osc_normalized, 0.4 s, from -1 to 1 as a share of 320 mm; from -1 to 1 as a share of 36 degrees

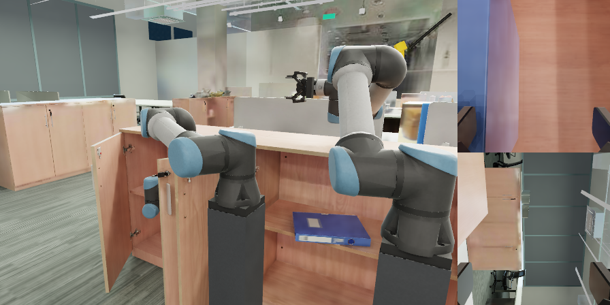R 622 334 663, 7 100 0, 0 0 100, 85. L 406 945 76, 90 43 0, 0 0 100, 85. Camera -803 -215 678, 83 51 -22, 53 -85 0

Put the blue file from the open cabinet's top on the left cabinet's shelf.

[0.000, 0.000, 0.000, 0.000, 0.000, 0.000, -1.00, 0.065, 0.030, -0.002, 0.000, 0.000, 0.000, -1.00]
